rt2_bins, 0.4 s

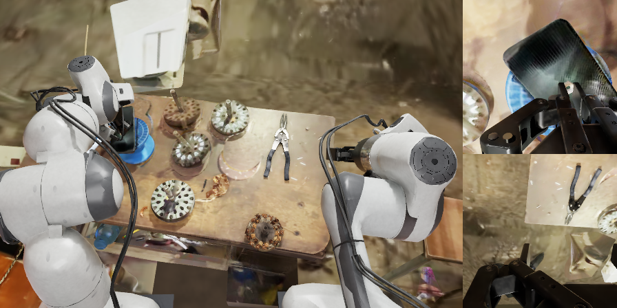R 347 -321 403, 48 1 -88, 3 100 4, 88. L 587 343 136, 0 0 -100, 51 86 0, 12. Camera -34 -38 1170, 45 1 -89, -2 -100 -2

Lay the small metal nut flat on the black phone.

0 128 128 128 128 128 128 0 128 128 128 128 128 128 246
